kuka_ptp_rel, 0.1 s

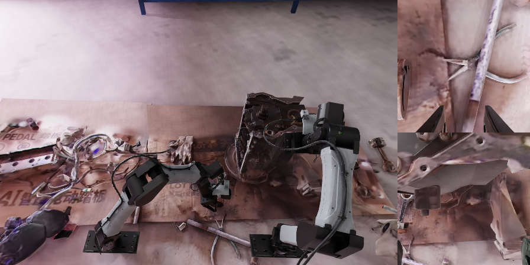R joints -12 78 97 -83 -6 -11, 280 -373 467, 45 1 -89, 1 -100 0, 98. L joints -57 133 87 -38 33 28, 160 -85 130, -41 -36 -84, -90 3 43, 32. Camera -131 -46 1134, 57 3 -82, 3 -100 -2

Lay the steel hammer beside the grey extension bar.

L: PTP_REL {A1 -1.05, A2 3.74, A3 5.10, A4 -1.96, A5 1.56, A6 1.01}
L: GRIP(31.7)
